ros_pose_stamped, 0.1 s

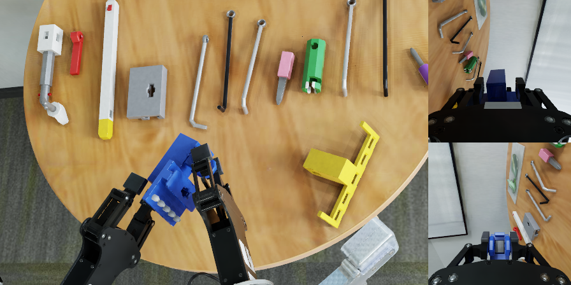R 459 -9 135, 90 39 -20, -19 -6 -98, 24. L 423 59 142, 91 -37 -17, 18 -1 98, 36. Camera 309 -208 715, 28 31 -91, 10 -95 -29
right_pose: {position: {x: 0.4589, y: -0.0094, z: 0.1350}, orientation: {x: -0.643, y: 0.430, z: -0.344, w: 0.532}}
right_gripper: {position: 0.0240}
left_pose: {position: {x: 0.4227, y: 0.0588, z: 0.1424}, orientation: {x: 0.622, y: 0.444, z: 0.345, w: 0.545}}
left_gripper: {position: 0.0364}

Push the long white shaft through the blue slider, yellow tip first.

right_pose: {position: {x: 0.4675, y: 0.0001, z: 0.1396}, orientation: {x: -0.671, y: 0.378, z: -0.303, w: 0.562}}
right_gripper: {position: 0.0000}
left_pose: {position: {x: 0.4466, y: 0.0735, z: 0.1395}, orientation: {x: 0.663, y: 0.417, z: 0.382, w: 0.490}}
left_gripper: {position: 0.0374}
